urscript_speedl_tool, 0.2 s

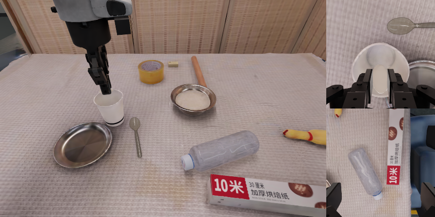R 203 50 168, -2 100 2, -10 2 -100, 85. L -145 242 357, 0 100 1, 20 1 -98, 17. Camera 366, -1 67 74, 100 1 0

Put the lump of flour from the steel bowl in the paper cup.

speedl(in_tool([0.000, 0.000, 0.000, 0.00, 0.00, 0.00]), a=5) # right
rq_move(0) # right
speedl(in_tool([-0.004, 0.005, 0.068, 0.00, 0.00, 0.00]), a=5) # left
rq_move(254) # left
